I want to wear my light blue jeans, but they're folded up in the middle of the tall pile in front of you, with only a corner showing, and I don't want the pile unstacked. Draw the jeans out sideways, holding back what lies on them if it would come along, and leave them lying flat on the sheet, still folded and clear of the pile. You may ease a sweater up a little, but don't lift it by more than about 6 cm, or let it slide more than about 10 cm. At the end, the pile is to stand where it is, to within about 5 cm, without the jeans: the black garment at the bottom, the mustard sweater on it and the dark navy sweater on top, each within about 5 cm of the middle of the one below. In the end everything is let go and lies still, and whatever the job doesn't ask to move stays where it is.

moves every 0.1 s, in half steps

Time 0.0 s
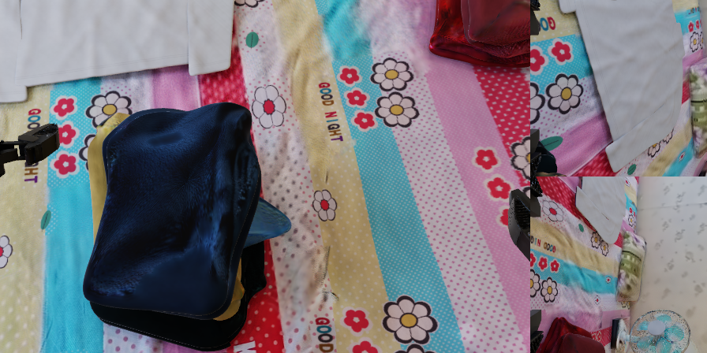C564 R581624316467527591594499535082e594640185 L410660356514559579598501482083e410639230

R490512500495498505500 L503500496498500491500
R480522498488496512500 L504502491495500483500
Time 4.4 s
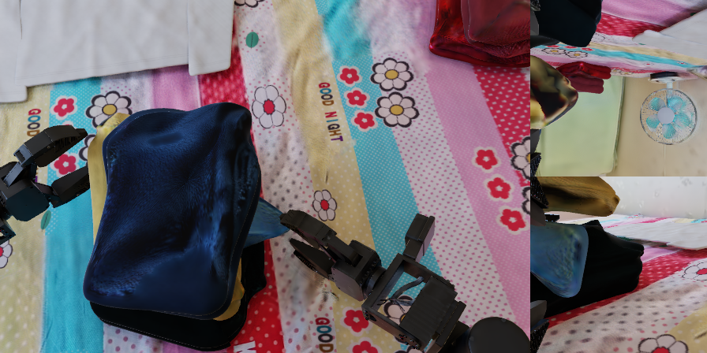C564 R509688321426530561523595481069e584651207 L437669350575509565506400506083e409631245

R489504506498506498500e513496498 L511504508
R488502498 L509500506
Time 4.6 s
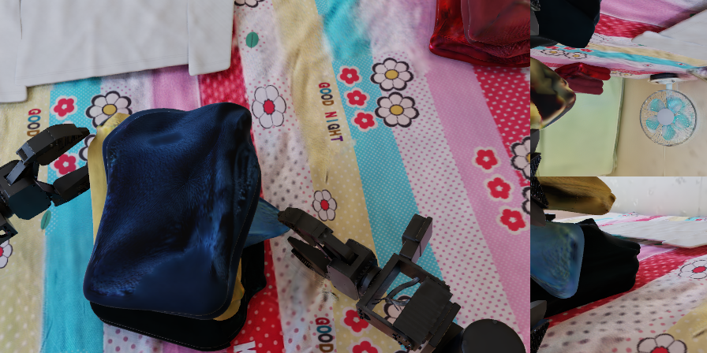C564 R508688322428531562524595480069e585650207 L438670351575509565507400506083e409630246

R494500497 L508500502
hold
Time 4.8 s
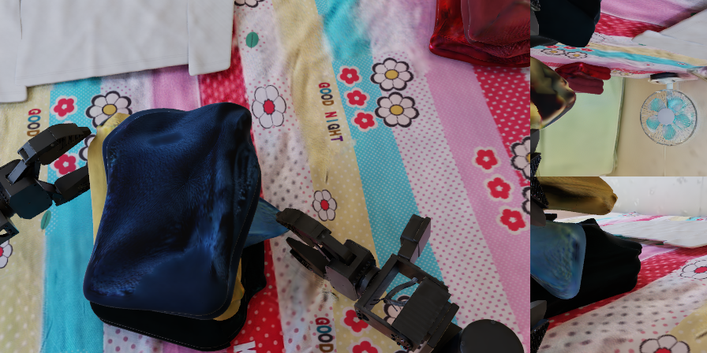C564 R508688321427531561524595480069e585650207 L438670351575509565507400506083e409630246

hold
hold
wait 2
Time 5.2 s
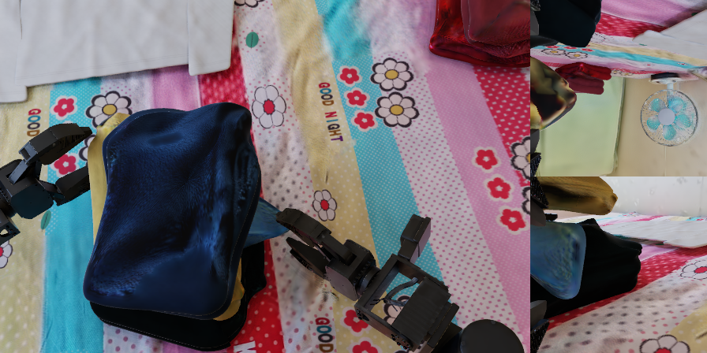C564 R508688321427531561524595480069e585650207 L439670351575509565506400506083e409630246

hold
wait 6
R486500508 L511498506
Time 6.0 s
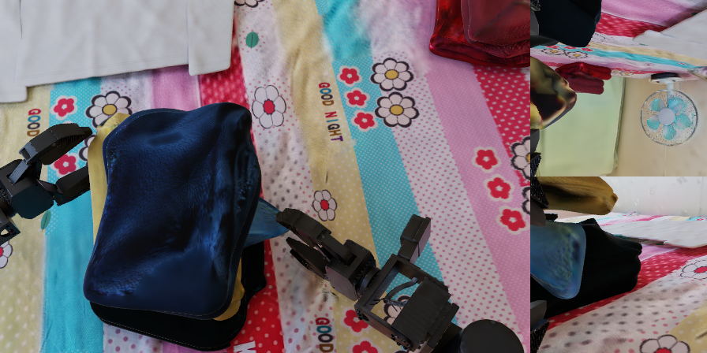C564 R508688321427531561524595480069e585650207 L439670351575509565506400506083e409630246

R475500515502498502500 L522498514
R470496521503498505500 L528498516
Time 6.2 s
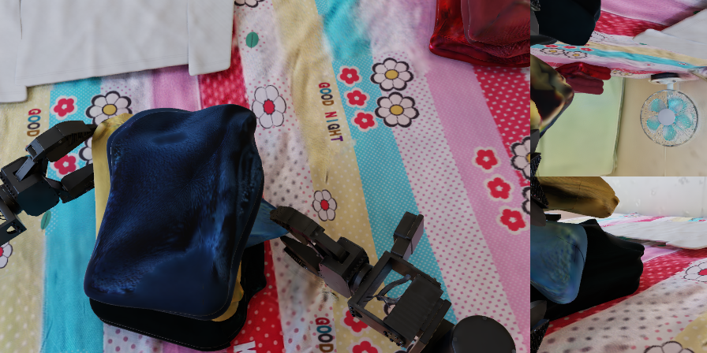C564 R504688323427530561523595481069e584651209 L442670353575509565507400507083e411631247

R478496520503498505500e508500530 L524498513
R480494517e517498528 L518498512
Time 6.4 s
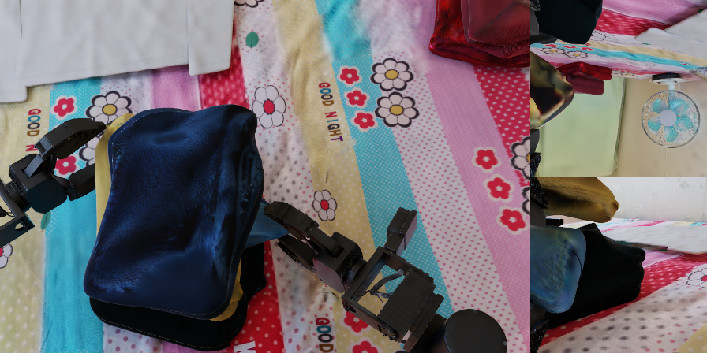C564 R503688324426528561522596482069e584651211 L444670354575509565507400507083e412632247

R490500510 L509496508
R491494506503500505489 L507498505
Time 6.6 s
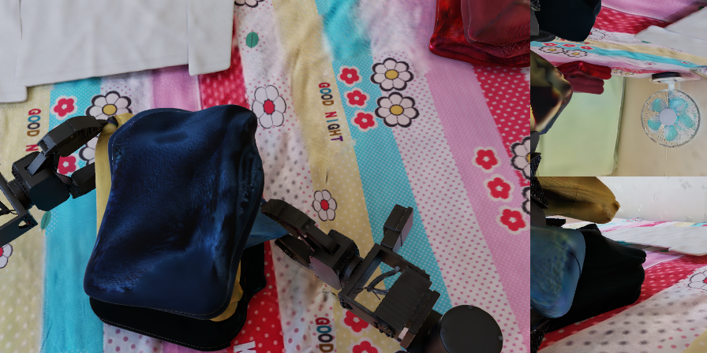C564 R501687325426528561521596483068e585651213 L445670355575509565506400506083e413632248

R496490509505500507489 L507498505
R496490509503500505491e512496512 L507498503e495494503
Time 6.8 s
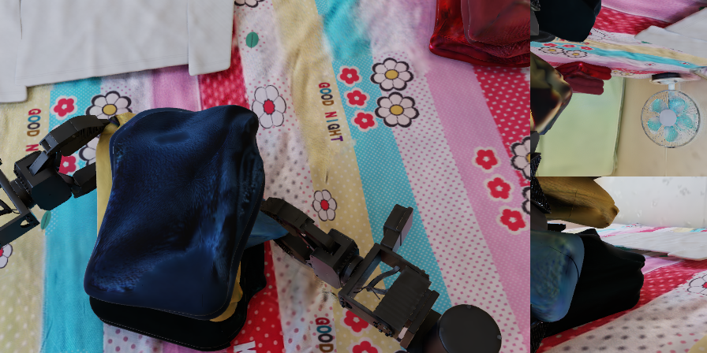C564 R501686326425525562519597484061e585651214 L445669355575509565506400506083e413632248

R499490506505500505482e518494512 L504496503502502500490e491492502
R502490500505500505485 L500506498500502502490
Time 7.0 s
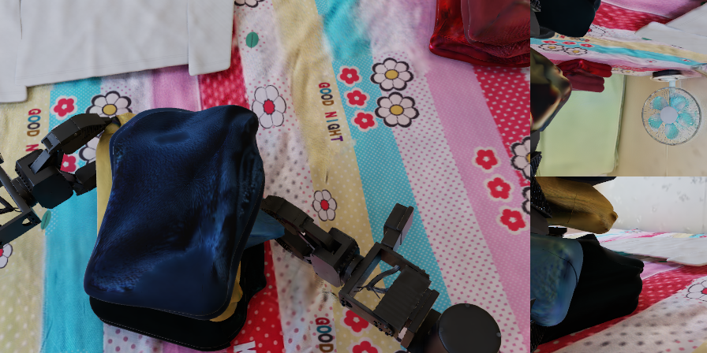C564 R501685327425523562518597486053e587650215 L446669355576508565506400506080e412631248

R504494499504500503471 L498502500500500502468
R505494497502500502477 L498502500500500502472
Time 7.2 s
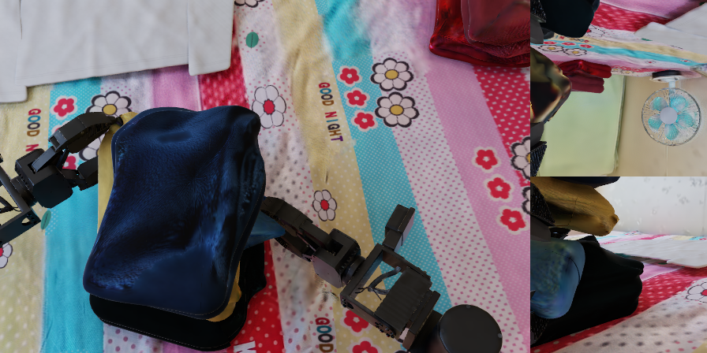C564 R501685326425522562517598487041e588650214 L446669356575508565506400505064e412631248

R502496498502500502460 L500502498500500500460
R500498500500500502462 L500506498498502500460
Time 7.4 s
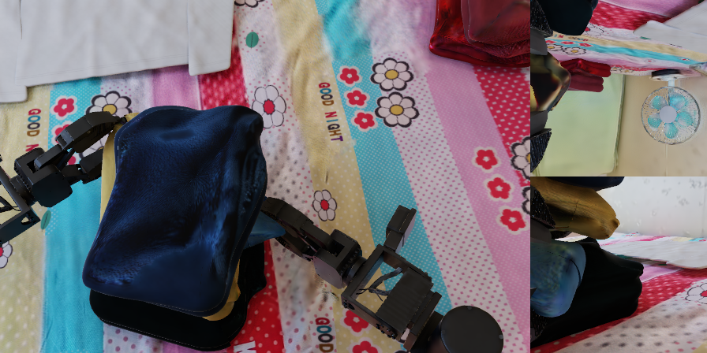C564 R502685326425521562516598487038e588650214 L445669356575508565506400505051e412631248

R500498500500500502463 L500504498498502500460
R500498500500500500463 L502504498500500502460
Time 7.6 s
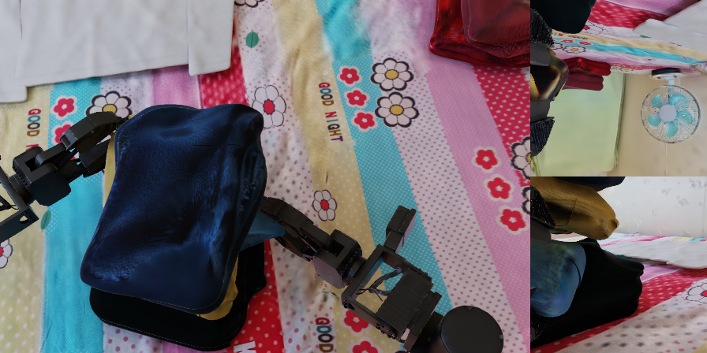C564 R502685326425521562516598487038e588650214 L445668356575508565506400505026e412630249

L503508494498500502468
L505510493498502500481
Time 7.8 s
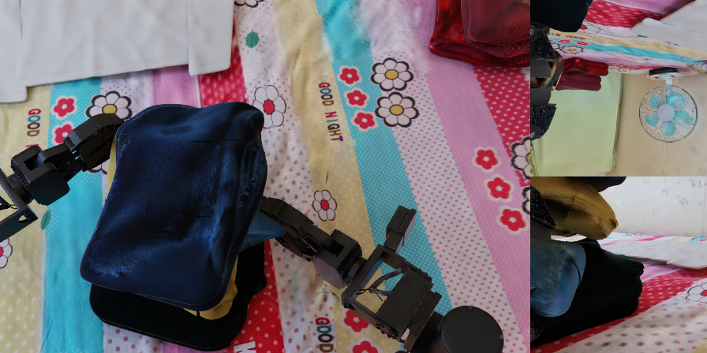C564 R502685326425521562516598487038e588650214 L444667356575507566506400504006e412631248

L507510493498502500491
L507516493
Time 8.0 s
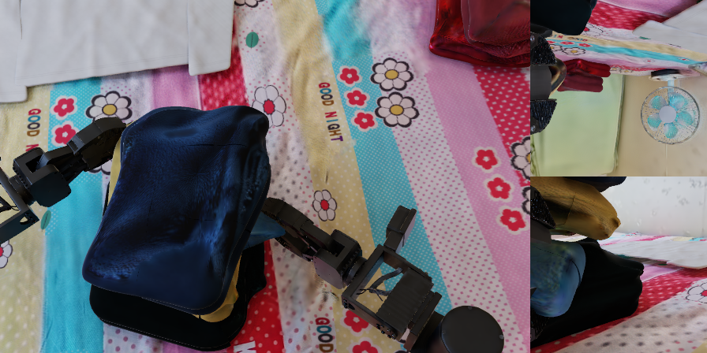C564 R502685326425521562516598487038e588650214 L445669356575508565507400505000e412631248

L503506496
L502504498
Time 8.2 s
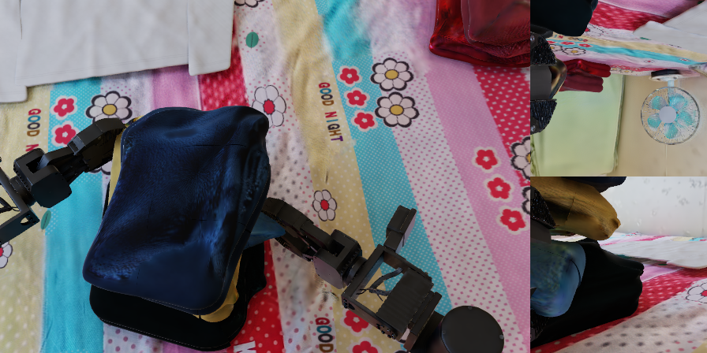C564 R502685326425521562516598487038e588650214 L445669356575508565506400505000e412631248

hold
hold
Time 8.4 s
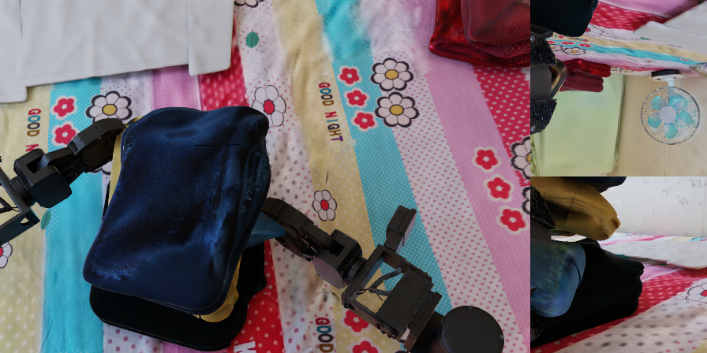C564 R502685326425521562516598487038e588650214 L445669355575508565506400505000e412631248

hold
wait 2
L498496502500502500525
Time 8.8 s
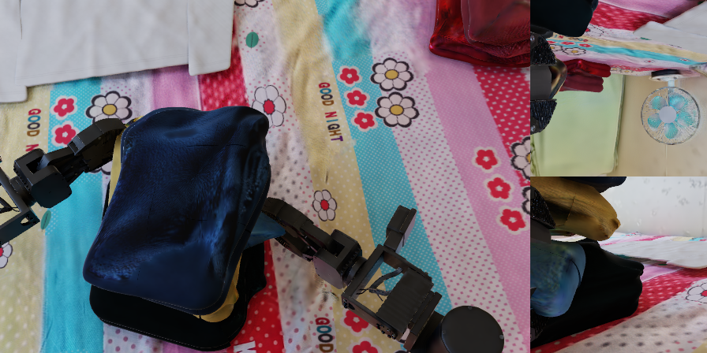C564 R502685326425521562516598487038e588650214 L445669355575508565506400505000e412631248

L493492503500502500525
L493490503500500500540
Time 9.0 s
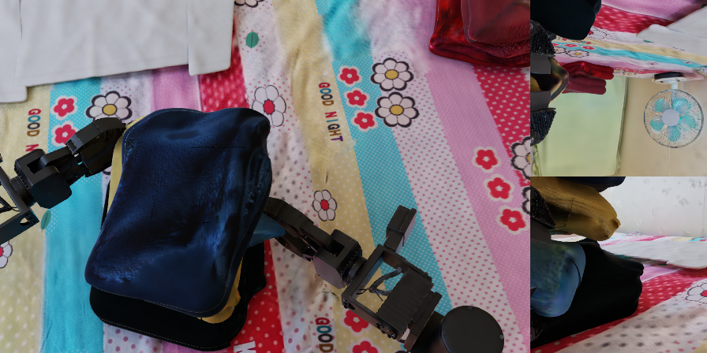C564 R502685326425521562516598487038e588650214 L446670355576510564507400507022e412630249

L493488505502498500540
L493486507502498498540
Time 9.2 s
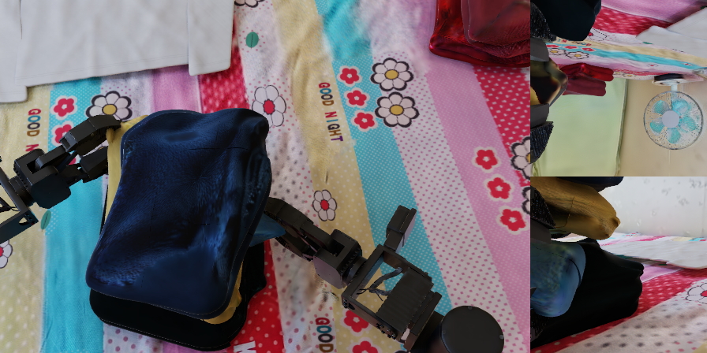C564 R502685326425521562516598487038e588650214 L445670355576510564507401507047e411630249

L495488505502498498540
L495486505502498498528
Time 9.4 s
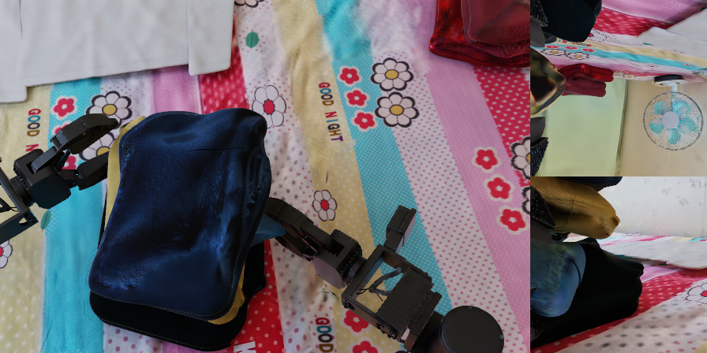C564 R502685326425521562516598487038e588650214 L445670355576511564508401507065e411630249

L495486507502498498517
L495492505502498498507
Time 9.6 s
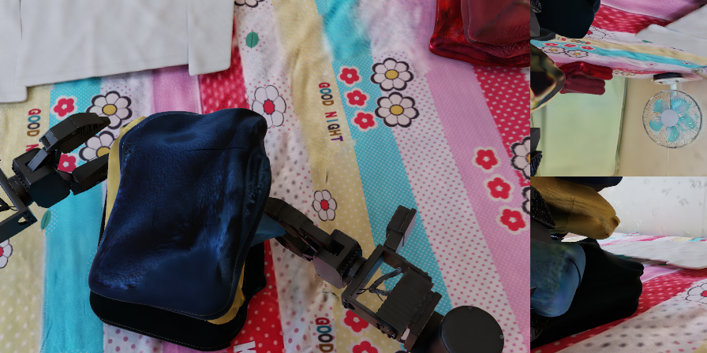C564 R502685326425521562516598487038e588650214 L445669355576509565507400506082e411630249

L497494504
hold
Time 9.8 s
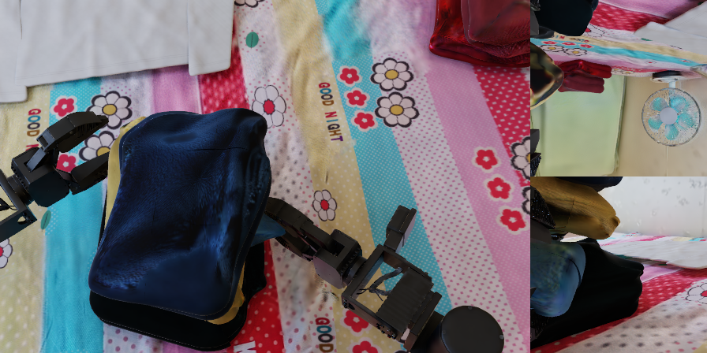C564 R502685326425521562516598487038e588650214 L445668355576509565507400506083e411630249

hold
hold
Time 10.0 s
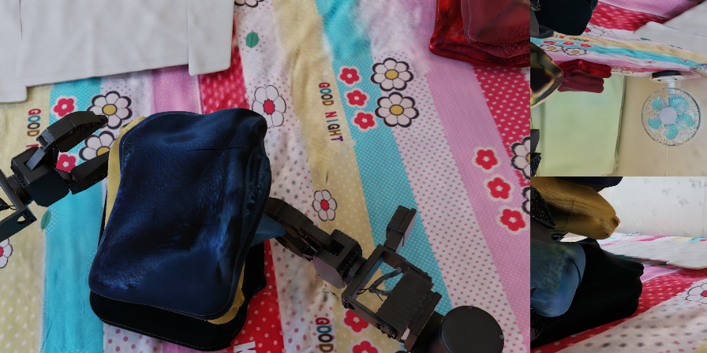C564 R502685326425521562516598487038e588650214 L445668356575509565506400506083e411630249

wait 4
L502506500500504500500
L506510499500506500500
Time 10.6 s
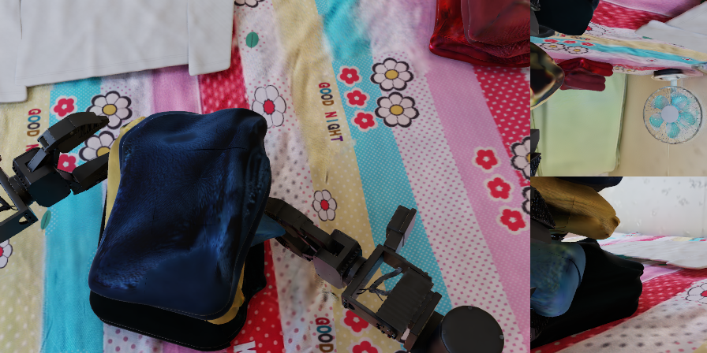C564 R502685326425521562516598487038e588650214 L445669355576508564505400505083e411630250

L506514499500506502500
L507508497500506502500
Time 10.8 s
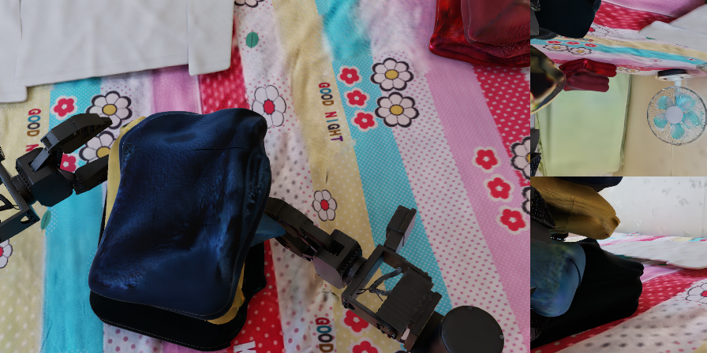C564 R502685326425521562516598487038e588650214 L446670355578508562506400505083e412627252

L509504496
L511500496500504502500
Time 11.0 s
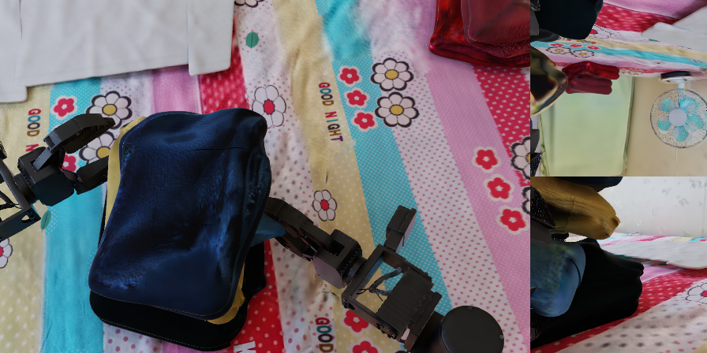C564 R502685326425521562516598487038e588650214 L447670355578509561507400505083e412627253

L511502496
L513502496500504500500
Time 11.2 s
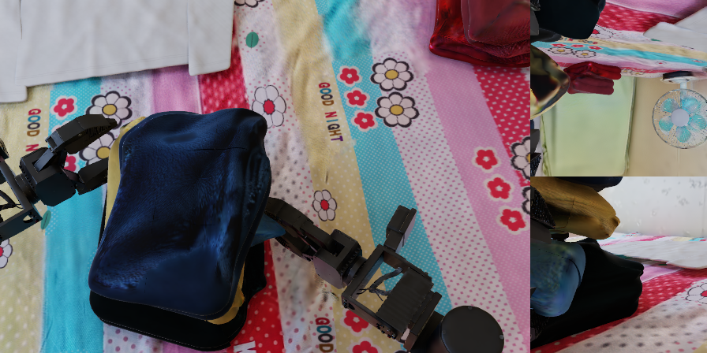C564 R502685326425521562516598487038e588650214 L448670355579509561507400505083e412627253

L515500495
L517502495500504500500
